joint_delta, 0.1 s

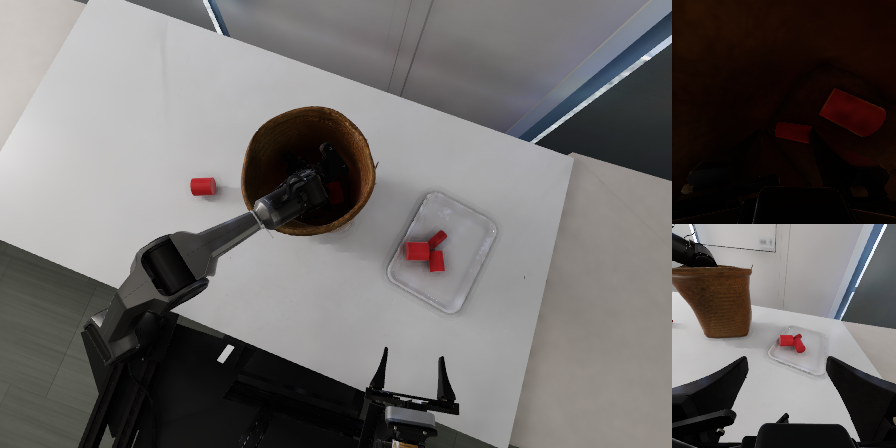R joints 16 1 1 -5 19 1, 180 -259 161, 94 20 -28, 24 -97 9, 100. L joints -35 135 -110 22 61 -15, 471 87 48, 35 22 -91, -45 -81 -37, 62. Camera 243 -74 843, 18 7 -98, 37 -93 0

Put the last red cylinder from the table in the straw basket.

L491426511483535479501
